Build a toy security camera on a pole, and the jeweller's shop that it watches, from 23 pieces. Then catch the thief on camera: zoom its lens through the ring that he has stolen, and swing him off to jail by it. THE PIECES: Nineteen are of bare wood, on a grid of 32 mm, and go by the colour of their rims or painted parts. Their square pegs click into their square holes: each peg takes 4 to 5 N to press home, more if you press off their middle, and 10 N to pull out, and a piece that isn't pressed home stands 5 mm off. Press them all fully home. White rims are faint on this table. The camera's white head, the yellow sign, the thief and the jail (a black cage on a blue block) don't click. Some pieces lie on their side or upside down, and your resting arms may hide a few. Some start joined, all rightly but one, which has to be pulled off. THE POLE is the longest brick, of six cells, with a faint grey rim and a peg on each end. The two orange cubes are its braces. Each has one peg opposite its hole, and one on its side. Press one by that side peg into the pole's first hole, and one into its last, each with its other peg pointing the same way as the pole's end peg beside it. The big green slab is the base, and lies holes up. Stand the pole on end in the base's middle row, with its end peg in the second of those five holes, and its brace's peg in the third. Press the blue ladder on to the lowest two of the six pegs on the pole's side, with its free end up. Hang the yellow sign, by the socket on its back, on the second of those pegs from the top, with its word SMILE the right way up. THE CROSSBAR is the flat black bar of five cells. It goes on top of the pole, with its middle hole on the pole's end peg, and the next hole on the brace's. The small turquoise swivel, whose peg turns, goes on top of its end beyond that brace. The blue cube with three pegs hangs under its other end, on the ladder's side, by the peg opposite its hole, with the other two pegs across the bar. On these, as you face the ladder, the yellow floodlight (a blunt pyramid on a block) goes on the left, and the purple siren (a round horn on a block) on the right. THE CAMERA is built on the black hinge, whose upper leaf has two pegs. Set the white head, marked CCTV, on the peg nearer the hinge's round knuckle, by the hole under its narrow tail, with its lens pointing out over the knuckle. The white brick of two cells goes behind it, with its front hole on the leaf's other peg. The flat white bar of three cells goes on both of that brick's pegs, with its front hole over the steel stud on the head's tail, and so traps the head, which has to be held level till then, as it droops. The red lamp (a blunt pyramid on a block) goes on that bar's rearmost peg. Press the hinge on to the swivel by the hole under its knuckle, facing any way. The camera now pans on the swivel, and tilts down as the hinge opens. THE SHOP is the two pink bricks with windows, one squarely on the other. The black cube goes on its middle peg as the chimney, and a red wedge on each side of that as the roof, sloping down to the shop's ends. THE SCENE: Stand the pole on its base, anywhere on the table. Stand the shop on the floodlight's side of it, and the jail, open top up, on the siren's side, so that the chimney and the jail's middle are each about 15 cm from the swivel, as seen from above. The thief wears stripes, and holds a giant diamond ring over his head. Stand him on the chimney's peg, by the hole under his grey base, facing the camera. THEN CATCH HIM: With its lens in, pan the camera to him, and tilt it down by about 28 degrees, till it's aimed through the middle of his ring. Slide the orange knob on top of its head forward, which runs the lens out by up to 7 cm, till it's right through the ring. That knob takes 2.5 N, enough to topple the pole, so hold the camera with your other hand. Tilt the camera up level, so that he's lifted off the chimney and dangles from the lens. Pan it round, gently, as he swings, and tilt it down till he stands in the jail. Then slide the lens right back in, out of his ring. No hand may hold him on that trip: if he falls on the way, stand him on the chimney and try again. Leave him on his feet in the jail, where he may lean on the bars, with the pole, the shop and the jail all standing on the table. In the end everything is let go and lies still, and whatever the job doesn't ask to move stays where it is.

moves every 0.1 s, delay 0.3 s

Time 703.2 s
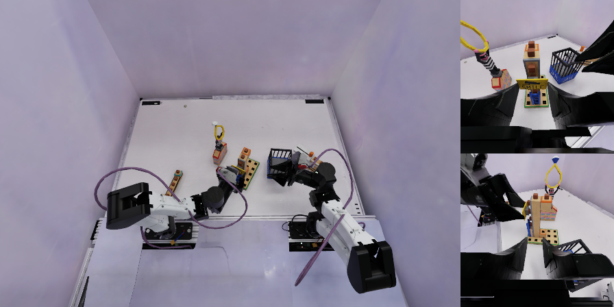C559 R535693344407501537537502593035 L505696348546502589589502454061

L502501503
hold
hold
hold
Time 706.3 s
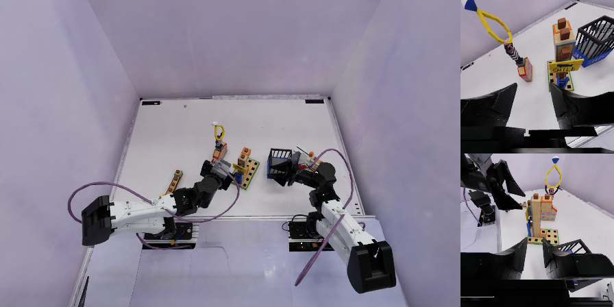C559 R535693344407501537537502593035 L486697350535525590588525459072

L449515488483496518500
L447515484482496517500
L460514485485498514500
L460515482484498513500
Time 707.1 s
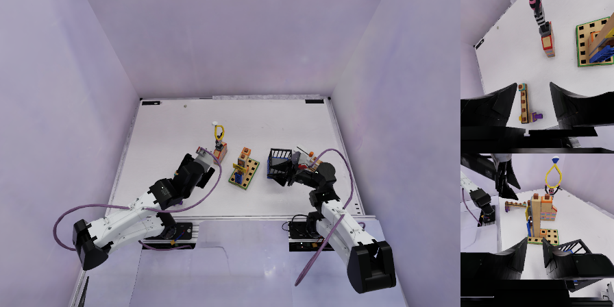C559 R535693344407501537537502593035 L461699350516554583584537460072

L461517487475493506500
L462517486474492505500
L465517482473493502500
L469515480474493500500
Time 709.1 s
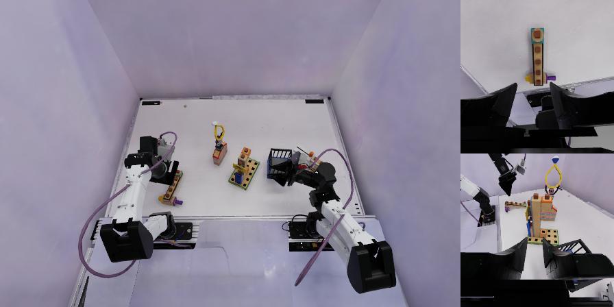C559 R535693344407501537537502593035 L426711340504596529598502479072

L503520490495500499500
L503517489495500499500
L503514490496500499500
L503512490496500499500
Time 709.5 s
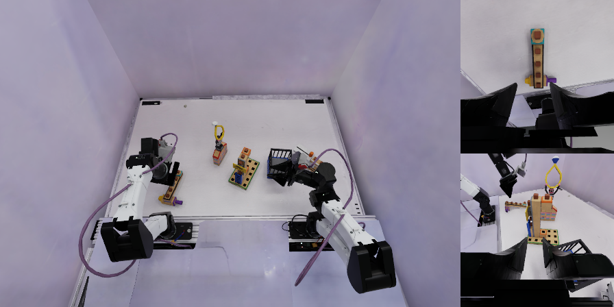C559 R535693344407501537537502593035 L426713340504595530598502479072

L503511489495500499500
L503511488495500499500
L503511488495500499500
L503511488495500499500
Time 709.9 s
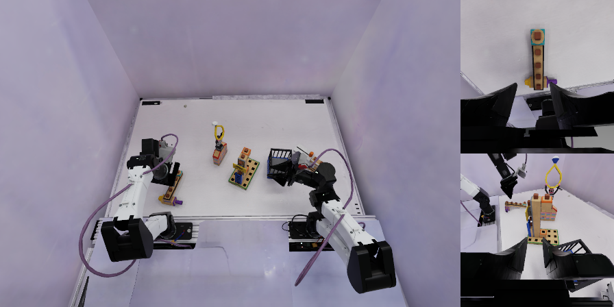C559 R535693344407501537537502593035 L426715340504595530598502479072

L503511488495500499500
L503511488495500499500
L503511488495500499500
L503509489495500499500
L503505492497500499500
L502502495
L502501496
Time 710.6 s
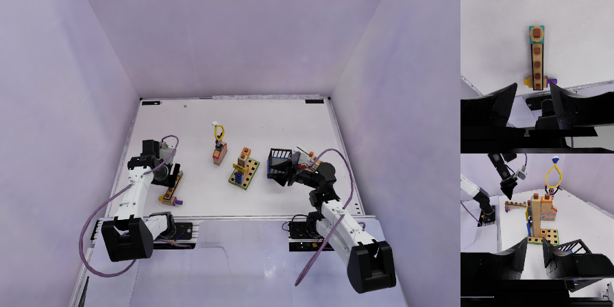C559 R535693344407501537537502593035 L426717339504596528598502479072

L502501496
L502501496
L502501496
L502501496
L502501496
L502501496
L502500497
L501500497
L501499498
L501499498
L501499498
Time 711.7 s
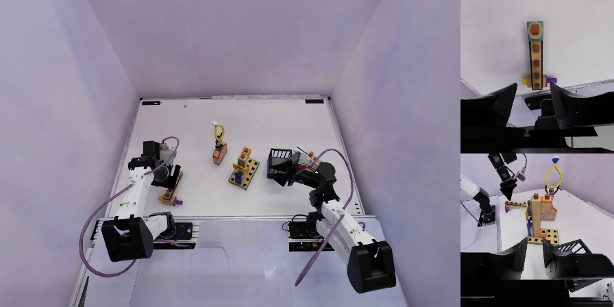C559 R535693344407501537537502593035 L426718338505596526598501479072

hold
L503509500
L505517502
L504518503
L504517507
L502514511
L502515510502499501500
L501511509
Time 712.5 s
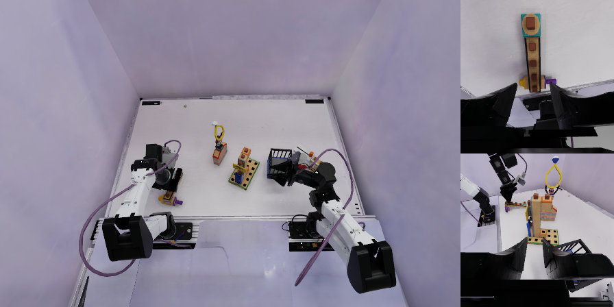C559 R535693344407501537537502593035 L427722336506597524598499479072

L501509508
L500508508502498501500
L500509507
L499509506
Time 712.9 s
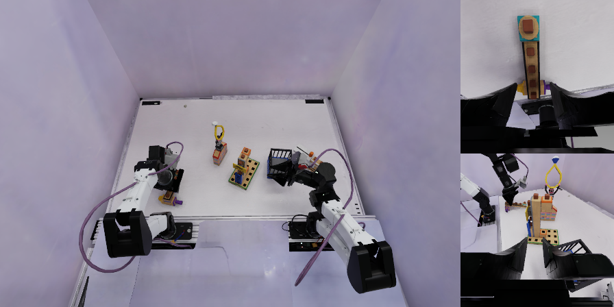C559 R535693344407501537537502593035 L428727337506597524598499479072

L499509506
L499508506
L499506506
L499503505
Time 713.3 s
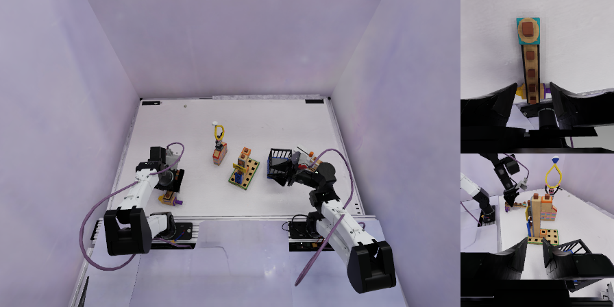C559 R535693344407501537537502593035 L429729338506597524598499480072

L499501505
L499501504
L499501504
L499501503
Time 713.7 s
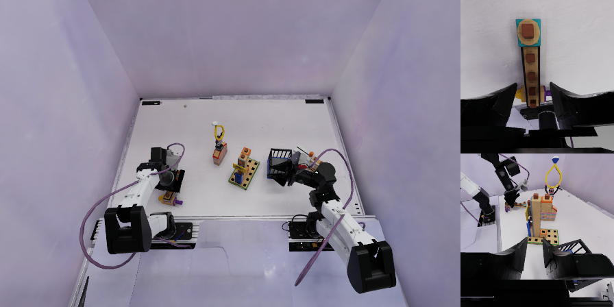C559 R535693344407501537537502593035 L429731338506597524598499481072

L499501503
L499501503
L499501503
L499501503
L499501503
L499501502
L498500502
L498500501
hold
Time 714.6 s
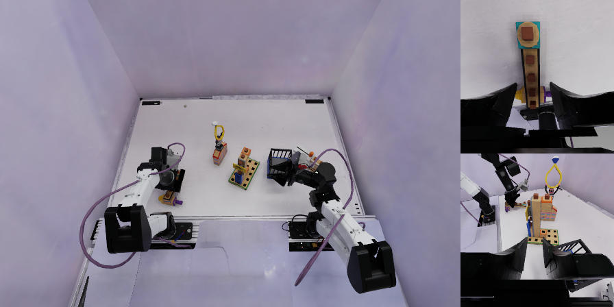C559 R535693344407501537537502593035 L429731339506597525598499480072

hold
L498500500500500501460
L498500500500500501460
L499500500500500501460
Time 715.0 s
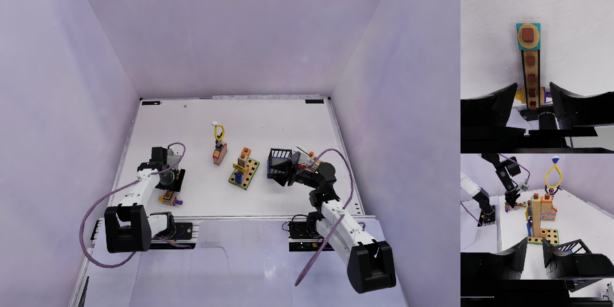C559 R535693344407501537537502593035 L429731339506597525598499480072

L499500500500500501466
L499500500500500501469
L499500500500500501469
L499500500500500501469
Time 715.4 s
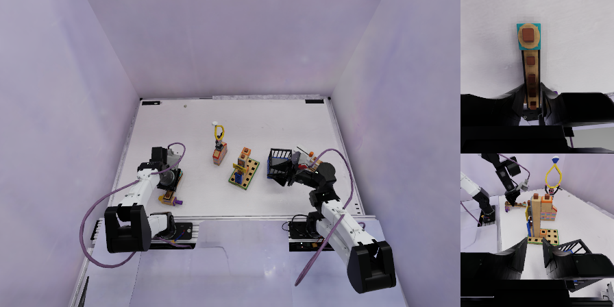C559 R535693344407501537537502593035 L429731339505597525598500481031

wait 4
L499489501
L499478502
L501460501
L503443501502501500490
L509430497503502501490
L514425488503503501490
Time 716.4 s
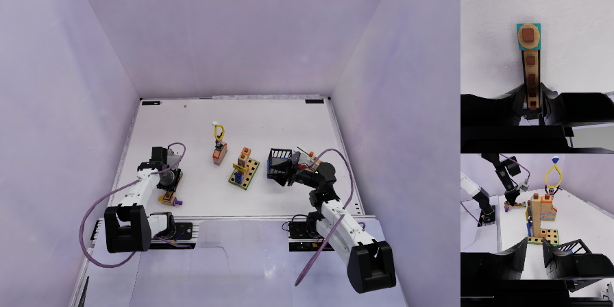C559 R535693344407501537537502593035 L429730339505597524598500481031

L519426476501504501490
L519429469500503501490
L523434478502503501490
L527437491505503501490
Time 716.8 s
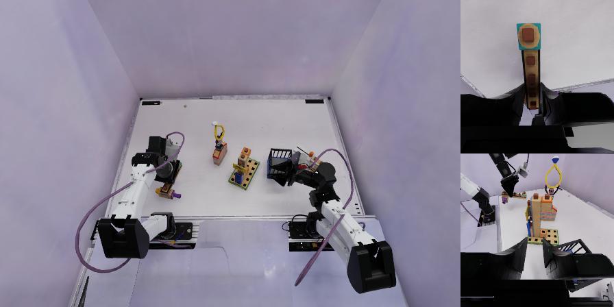C559 R535693344407501537537502593035 L432710341505595530597502477031

L535443507508503499490
L539449517510502498490
L544453520511501496490
L547453520512500494490
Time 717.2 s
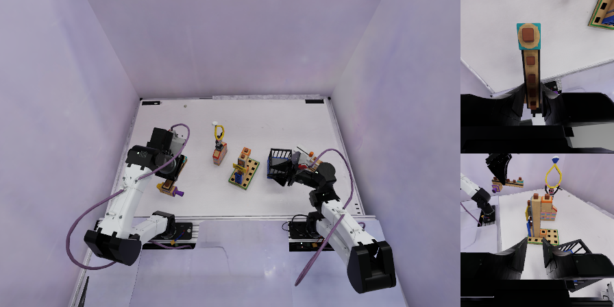C559 R535693344407501537537502593035 L440692337508594534595503469031

L550451516513500492490
L552451513513500490490
L547458510511500491490
L542464508508499492490
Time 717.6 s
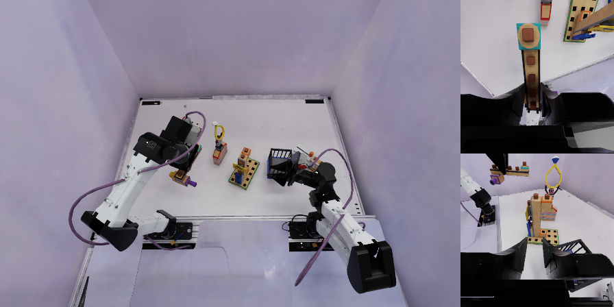C559 R535693344407501537537502593035 L458677343515590542592503461031

L538469508506498494490
L538475510504498496490
L539480512502499498490
L532485512
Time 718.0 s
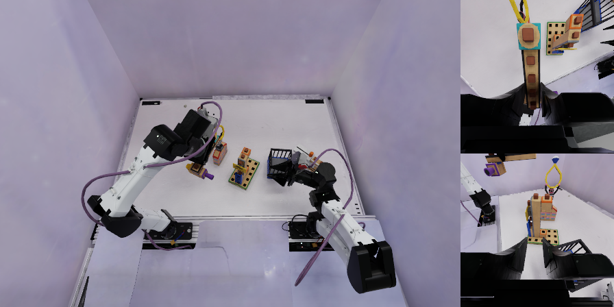C559 R535693344407501537537502593035 L473668345524585547590499456031

L532491512500498501490
L533494511499499502490
L527493509
L529499507500500501490
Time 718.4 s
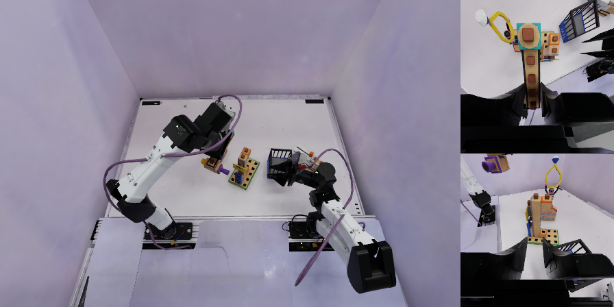C559 R535693344407501537537502593035 L488664349526585546589497455031

L526503505500499502490
L522500504501499501490
L519504505
L511507504502499500490
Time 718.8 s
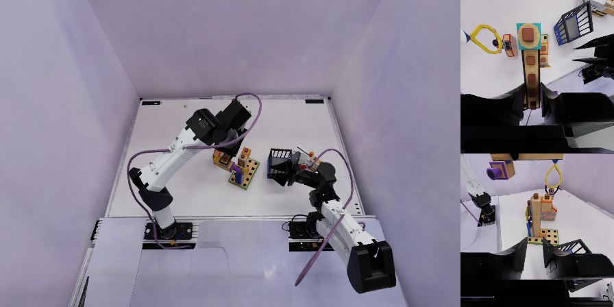C559 R535693344407501537537502593035 L500667351524587543588498453031

L508506505
L506503505503499499490
L505503505503499498490
L504502506504499498490
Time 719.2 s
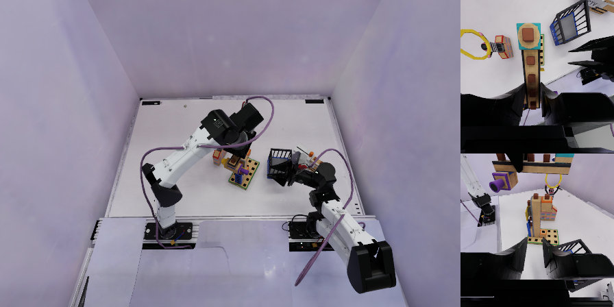C559 R535693344407501537537502593035 L506671351522589540588500453031

L503504506504499498490
L501500505504499497490
L501496505505499496490
L500492504505499495490
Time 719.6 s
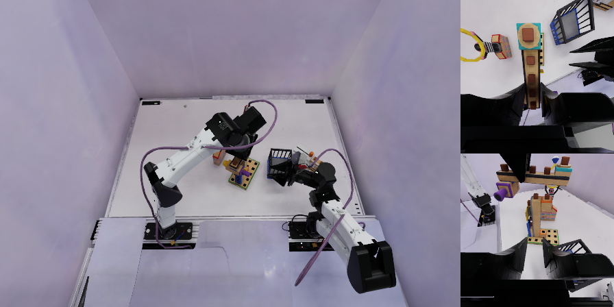C559 R535693344407501537537502593035 L507675351521590539588501452031

L499489503506499495490
L498487503506499495490
L498484503506499494490
L497484503506499495490
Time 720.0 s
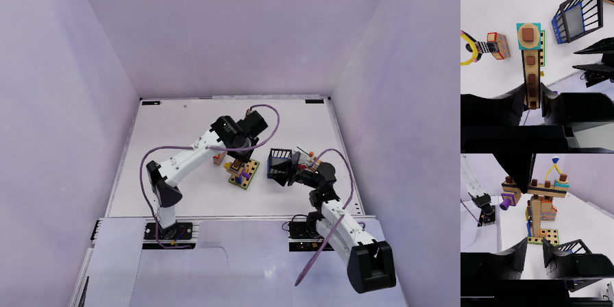C559 R535693344407501537537502593035 L508681351519591538588502452031

L497483503506499495490
L497483503505499495490
L497483502505499496490
L497483502505499496490
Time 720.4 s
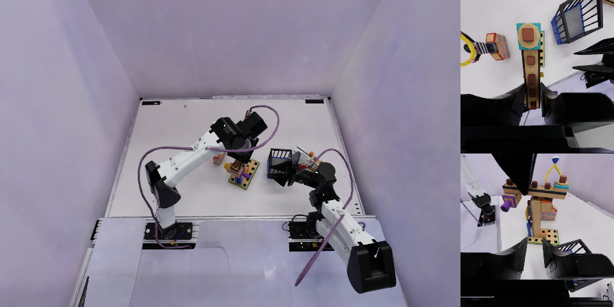C559 R535693344407501537537502593035 L508681351520590538588501452031

L497483502505499496490
L496483502505499496490
L496483502505499496490
L496483502505499496490
L496483502505499496490
L496483502505499496490
L497484502505499496490
L498488502504499497490
L500495502
L501501503
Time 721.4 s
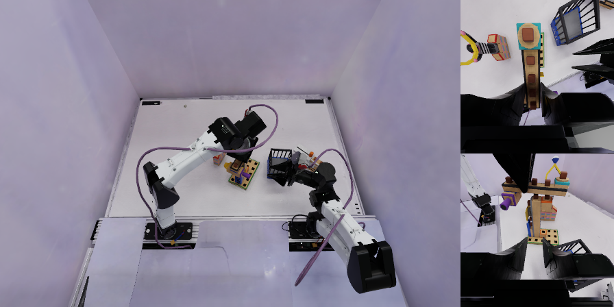C559 R535693344407501537537502593035 L508679351521589540588500453031

L502503502
L502503502
L502503502
L502503502
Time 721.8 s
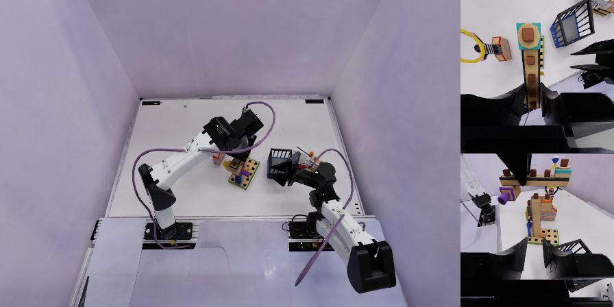C559 R535693344407501537537502593035 L507676352523587543588499453031

L502503502
L502503502
L502503502
L502503502
L502503502
L502503501
L501503501
L501503501
L501507501
L501515501
L500519500
L499513500
hold
L500496500
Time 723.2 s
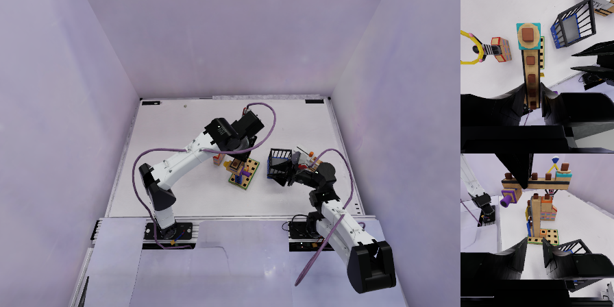C559 R535693344407501537537502593035 L507679352522588543588500453031

L499496499
L498497499
L498497498
L498496498
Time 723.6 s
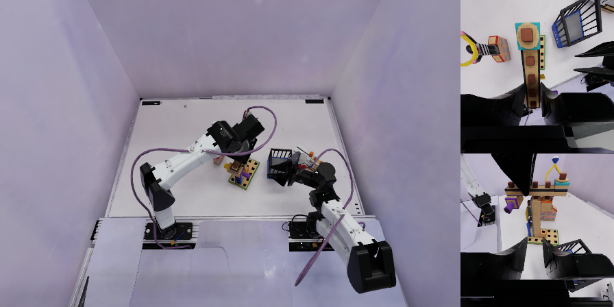C559 R535693344407501537537502593035 L508682352522588543589501453031

L498495499
L498495499
L498495498
L498495498
L498495498
L498495498
L498495498
L498496499
L498497499
hold
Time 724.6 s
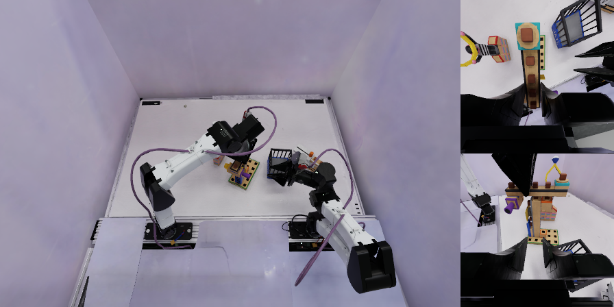C559 R535693344407501537537502593035 L508682352522588543589500453031

hold
hold
hold
hold
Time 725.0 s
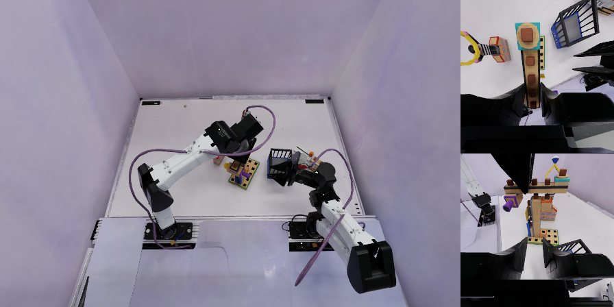C559 R535693344407501537537502593035 L507681352523587543589500453031

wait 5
L501503499
L501505500499500501490
L502507500499500502490
L503508501
L503510502498500502490
L504511502498500503490
L505510503
L505509502
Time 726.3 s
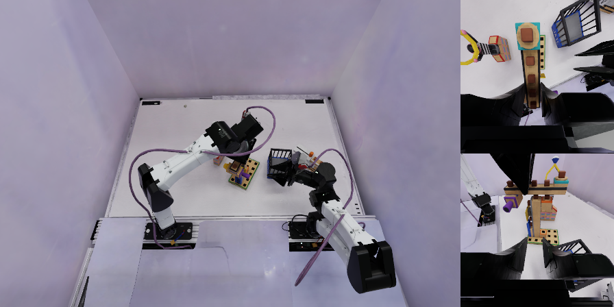C559 R535693344407501537537502593035 L507681352522587543589500453031

L504509502
L504508502
L504508502
L504508502
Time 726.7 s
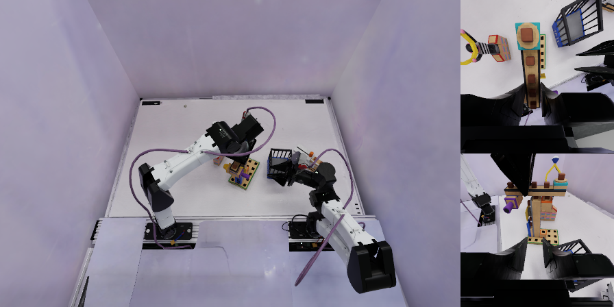C559 R535693344407501537537502593035 L507682352522588543589501453031

L504508502
L504508502
L504508502
L504507502
L504507502
L502507501
L500504500
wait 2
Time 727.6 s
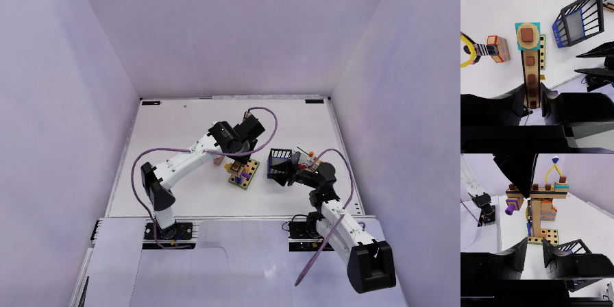C559 R535693344407501537537502593035 L508683352521588542589501454031

L495509494495500504490
L490517489490500508490
L490517489490500508490
L487523486488500510490
L485528482486501512490
L482531480485501514490
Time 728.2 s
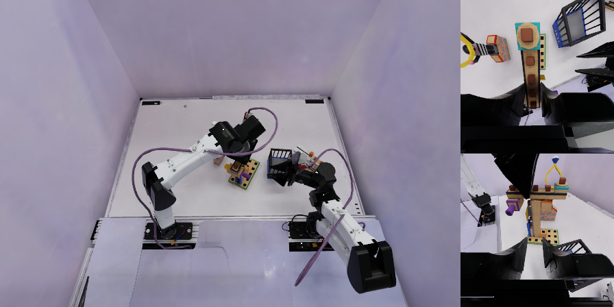C559 R535693344407501537537502593035 L508684352520589542589502454031

L480534478484501515490
L480534477483501515490
L478534477483501516490
L477537475482502517490
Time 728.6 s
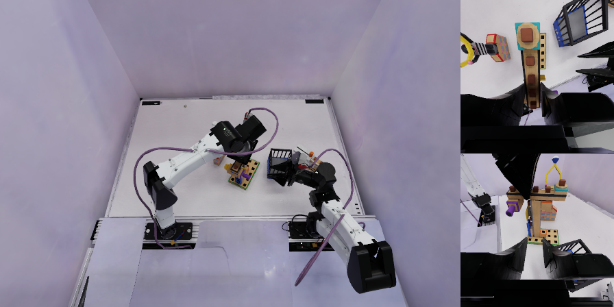C559 R535693344407501537537502593035 L508685352519589541589502454031

L477537475482502517490
L476538474482502518490
L475539473481502518490
L474540473480502519490
L473541472480502519490
L473541472480502519490
L473541472480502519490
L473541472480501519490
L473541472480501519490
L473541472480502519490
L473541472480502519490
L473541472480502519490
L473541472480502519490
L473541472480502519490
L473541472480501519490
R506500512499503497536 L478534477484501516490
R512499523499507494536 L483526482487501512490
R520498534498511491526 L487520486490501510490
R525497540497513489500 L490515490493501507490
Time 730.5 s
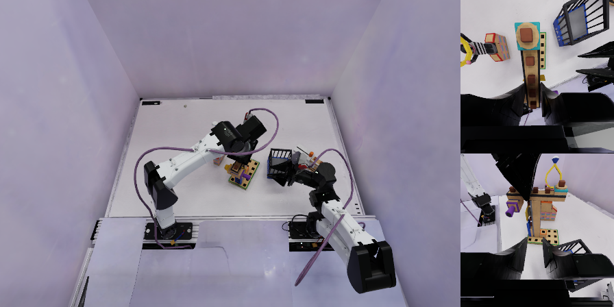C559 R535693344407501537537502593035 L508685352519589540589502454031

R523500533497511489500 L492513492494501506490
R526503531496511488500 L494509495496501504490
R529505529496511487500 L497504497498501502490
R527504526496510488500 L498502498499501501490
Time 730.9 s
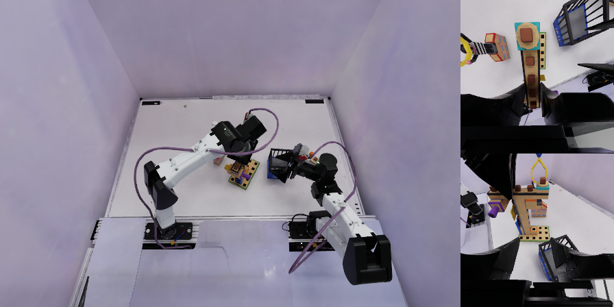C559 R541693354412508546546502589071 L508685352519589540589502454031

R531505525495510487500 L498503498498500501540
R534505523494509487500 L498503498498500501540
R530504519494508488500 L498503498498500501537
R534505516493507488500 L497499496
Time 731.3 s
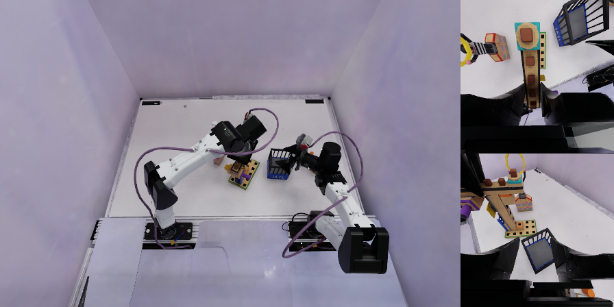C559 R548693362418518555556500583071 L508685352519589540589502454031

R535506513492506487500 L495496494498501502500
R530505510493505489500 L495495494
R535505508492505488500 L493491494498500502500
R536506503490504488500 L493487494498500502500
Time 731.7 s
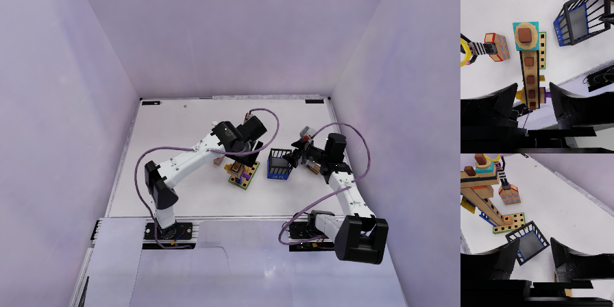C559 R558695370427531561564498577071 L508686352518590540589502454070

R530503502492503490500 L494488495
R533503499491503490500 L494487495
R533504494489501490500 L494486494
R537501493488501490500 L494483494
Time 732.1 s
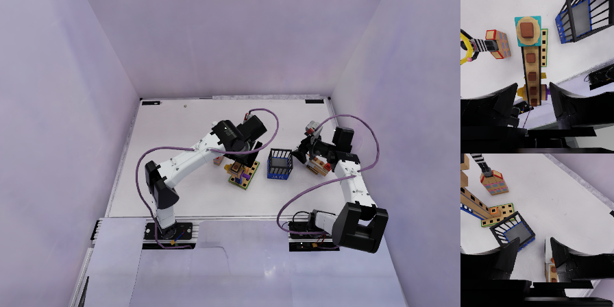C559 R570696374436544563569496572071 L507684351516591539589504454070

R540501492488501491500 L494480494
R533503485487499492500 L499473496503500498500
R528504482487497494500 L504466499506500496500
R523510482488496495500 L509462500511503492500
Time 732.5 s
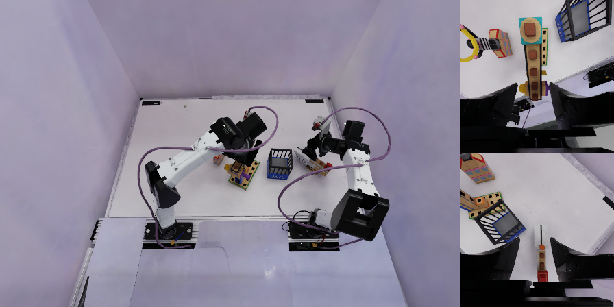C559 R581696376444555562572495569071 L506681351516591539589504454070

R520517482489496497500 L511461500516506489500
R511523484492497498500 L507466498519508488500
R505524488494497499500 L505463497522509485500
R500521491497497500500 L502458496524509483500
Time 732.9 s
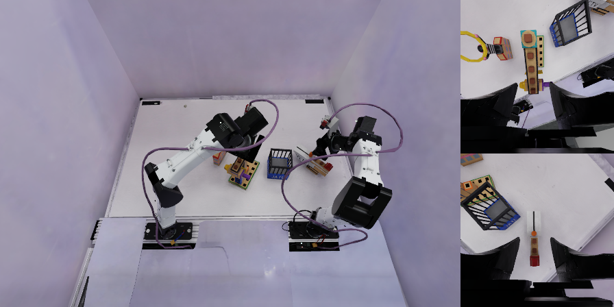C559 R591697374448564557572497569071 L508673351521588542588502453070

R498521493498498501500 L504455498525509481500
R499515496 L504457499525508481500
R499508498 L504461498525508481500
R500504499 L503467497524507482500
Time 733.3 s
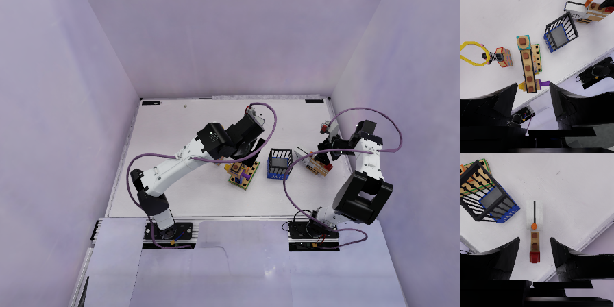C559 R594704371449569551571501571071 L510667348534578553584501445070

R499503499 L502469496524507481500
R499503497 L500474497523505481500
R499503497 L499478497521504482500
R498503497 L497484497520503483500
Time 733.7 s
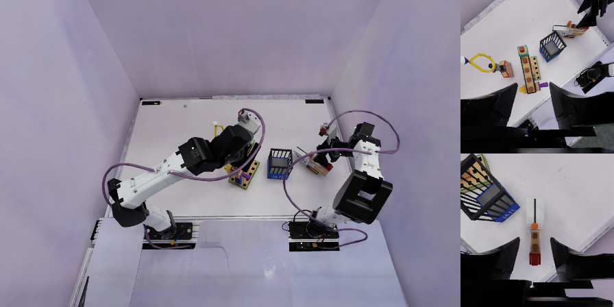C559 R594706370449569551571500571071 L509662345549561562579501438070

R498503497 L497488496518503483500
R498503497 L494495494517503484500
R498503497 L492496493516503484500
R498503497 L491497493515503485500
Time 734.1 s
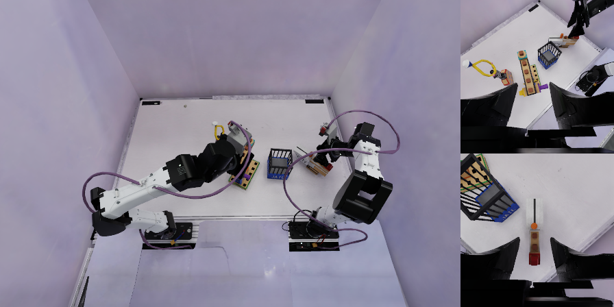C559 R594706371449569551571500571071 L507662342559545568575502434070

R498503497 L491498493515503485500
R498502497 L491498494514502486500
R498501498 L491500494513502486500
R498500499 L492497496512501487500
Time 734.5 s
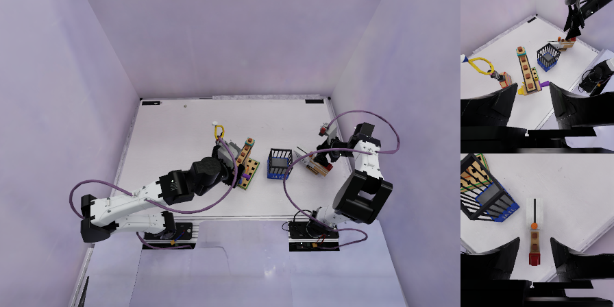C559 R594707370449569551571500571071 L504668338565532569573502431070

R498500499 L492496497511500487500
R498500499 L496491498509500489500
R498500499 L496491499508500490500
R498499499 L496492499507500491500
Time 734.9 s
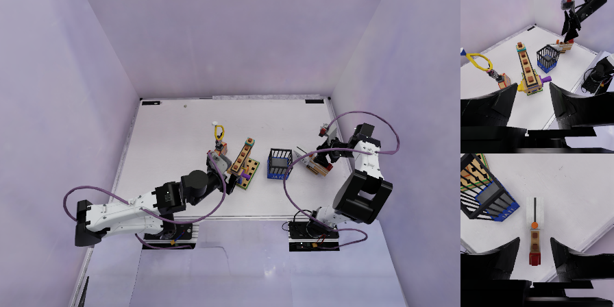C559 R594707370449569551570500571071 L500674336568520570571503430070

R497499499 L495495499506500492500
R498499499 L495496498506500493500
R497499499 L495495498506500493500
R497499499 L496496498505500493500
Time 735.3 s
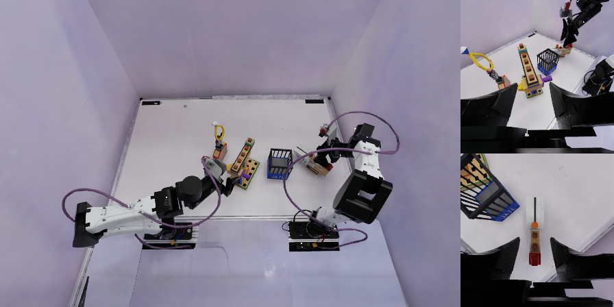C559 R594707370449569550570501571071 L499674335569513571571502430070

R497499499 L496496498505500494500
R498499499 L496496498504500494500
R498499500 L497495498504500495500
R498499500 L498494499503500496500
